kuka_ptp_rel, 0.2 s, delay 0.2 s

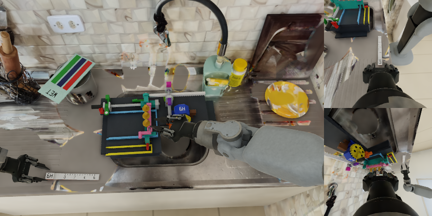R joints -109 -54 46 116 -73 -19 14, 496 -51 170, 42 76 -49, -87 49 1, 27. L joints -41 -4 94 -96 -29 1 73, 373 356 21, -1 -48 -88, -100 4 -1, 38. Camera 126 -62 952, 48 -2 -88, -4 -100 0

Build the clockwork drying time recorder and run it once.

R: PTP_REL {A1 0.20, A2 0.09, A3 -0.20, A4 0.13, A5 -0.06, A6 0.07, A7 0.05}
R: GRIP(27.3)
L: PTP_REL {A1 0.21, A2 -0.15, A3 0.16, A4 0.04, A5 -0.03, A6 -0.09, A7 -0.38}
L: GRIP(39.1)
